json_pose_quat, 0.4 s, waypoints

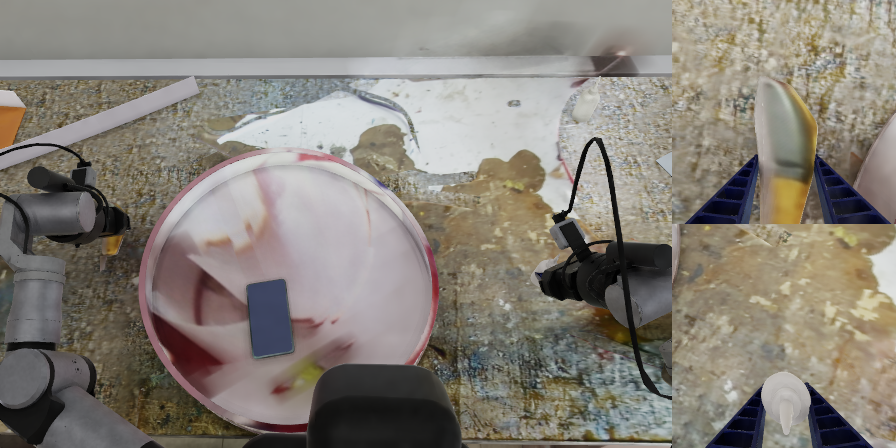R 418 -361 86, 52 24 -82, 43 -90 0, 33. L 519 511 55, 42 7 -90, 17 -98 0, 48. Camera -1 4 1050, 47 3 -88, 2 -100 -3
{"right": {"position": [0.418, -0.361, 0.086], "rotation": [0.064, -0.931, -0.211, -0.293], "gripper": 0.033}, "left": {"position": [0.519, 0.511, 0.055], "rotation": [0.019, -0.972, -0.085, -0.220], "gripper": 0.048}}

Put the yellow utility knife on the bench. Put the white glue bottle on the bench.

{"right": {"position": [0.426, -0.380, 0.069], "rotation": [0.064, -0.930, -0.210, -0.293], "gripper": 0.000}, "left": {"position": [0.529, 0.529, 0.036], "rotation": [0.018, -0.971, -0.088, -0.222], "gripper": 0.005}}
